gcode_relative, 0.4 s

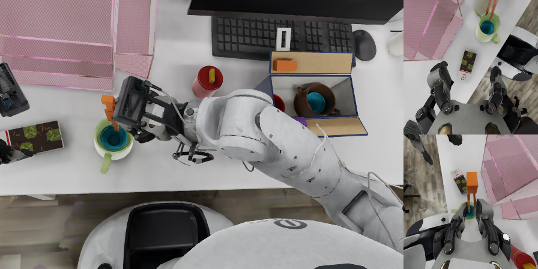R 331 179 192, 21 81 -54, 97 -26 -1, 18. L 299 351 193, 29 -50 -82, -87 -50 0, 88. Camera 151 189 851, 20 -24 -95, -4 -97 24

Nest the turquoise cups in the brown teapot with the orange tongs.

T1 G91 G1 X4.8 Y0.1 Z-25.1 A0.1 B-0.1 C-0.1 S15.8
T2 G91 G1 X0.0 Y0.0 Z0.0 A0.0 B0.0 C0.0 S88.1
